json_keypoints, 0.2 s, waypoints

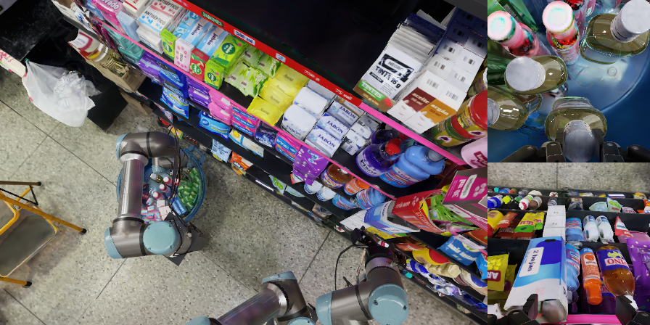R 369 -279 1223, 56 2 -83, -4 100 0, 88. L 321 723 180, 0 0 -100, -33 95 0, 35. Camera 142 32 2189, 20 13 -97, 55 -84 0
{"right": {"points": [301.9, -281.2, 1322.6, 370.9, -332.7, 1223.2, 366.6, -225.2, 1222.7]}, "left": {"points": [321.3, 722.6, 300.2, 312.1, 748.9, 180.3, 330.1, 696.7, 180.1]}}

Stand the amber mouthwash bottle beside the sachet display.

{"right": {"points": [296.4, -258.2, 1318.7, 368.8, -308.0, 1220.9, 362.6, -200.6, 1220.8]}, "left": {"points": [320.7, 722.2, 298.3, 317.3, 731.1, 178.2, 323.8, 712.1, 178.3]}}
